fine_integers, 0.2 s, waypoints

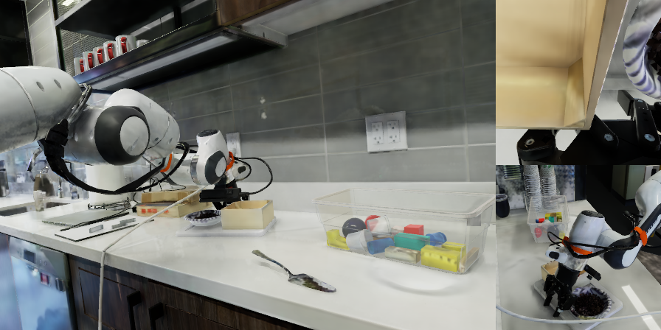R 884 226 14, 46 16 -87, -34 94 0, 57. Camera 16 -514 266, 79 61 -6, 60 -79 -9
88434,22629,1398,-4505,25977,1129,5662

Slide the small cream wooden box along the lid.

87463,19497,1589,-4490,26541,992,5564
